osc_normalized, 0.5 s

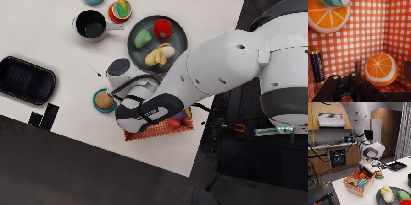R 536 153 56, -20 43 -88, -30 83 47, 66. Camera 479 133 1041, 1 -7 -100, -98 -18 0

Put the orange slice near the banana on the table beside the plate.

[-0.011, 0.025, -0.049, -0.003, 0.000, -0.002, -0.49]
